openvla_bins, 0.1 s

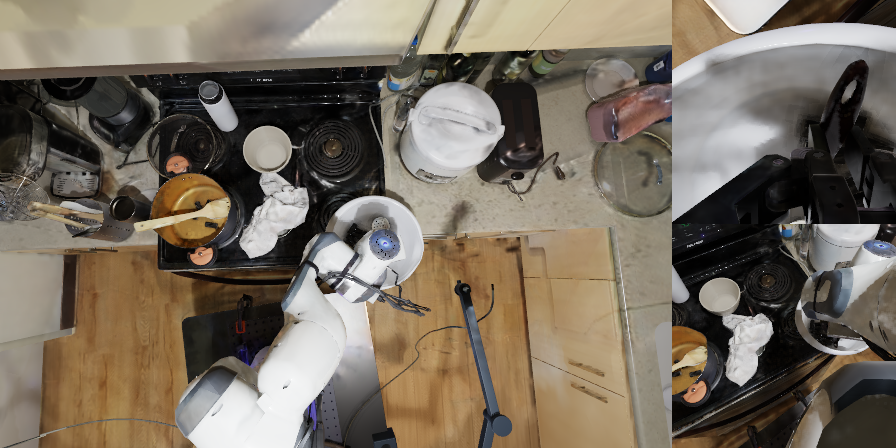R 70 111 1143, -11 20 97, -83 -56 3, 18. Camera 1250, 0 -12 -99

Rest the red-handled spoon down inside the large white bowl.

128 128 128 128 128 128 1
